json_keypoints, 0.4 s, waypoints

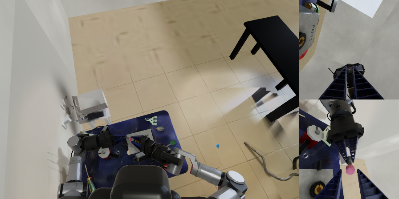R 351 50 233, 39 86 -33, 60 3 80, 34. L 375 93 214, 24 -97 5, 43 15 89, 13. Camera 73 -40 1272, 46 0 -89, 1 -100 1
{"right": {"points": [304.5, -53.0, 272.5, 335.1, 49.2, 211.2, 367.6, 51.0, 254.0]}, "left": {"points": [345.8, 209.6, 208.6, 382.3, 95.9, 229.1, 368.0, 90.9, 199.6]}}

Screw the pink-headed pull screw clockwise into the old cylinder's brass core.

{"right": {"points": [308.0, -46.6, 270.0, 338.7, 55.3, 208.5, 371.1, 57.2, 251.2]}, "left": {"points": [345.8, 209.7, 208.6, 379.3, 95.0, 223.2, 370.7, 91.9, 205.4]}}
